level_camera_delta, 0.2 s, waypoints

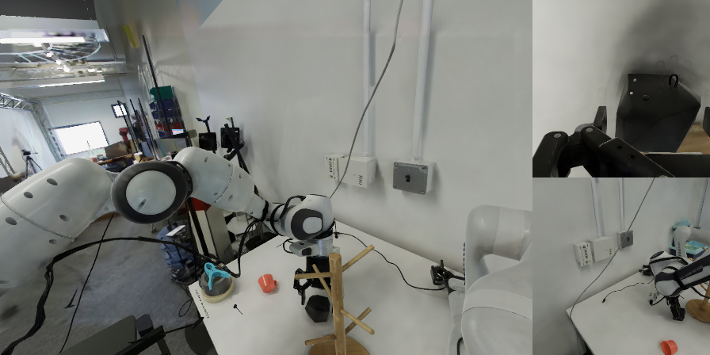R 66 612 486, -16 91 -37, 91 0 -41, 87. Camera 641, -5 32 94, 99 15 0

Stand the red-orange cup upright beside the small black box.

R501501503500500500501
